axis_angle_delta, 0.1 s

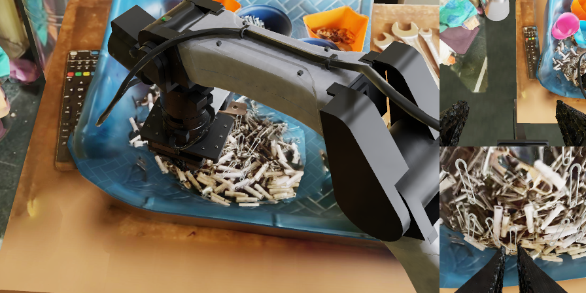R 290 66 40, 1 2 -100, -28 -96 -2, 15. L 272 324 296, 45 1 -90, 0 -100 -1, 94. Camera -119 -3 717, 54 4 -84, 6 -100 0

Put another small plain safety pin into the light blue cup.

right position: 0.0 -0.1 -0.7; rotation: -0.68 0.56 -0.47 1.2; gripper: 1.5
left position: 0.0 0.0 0.0
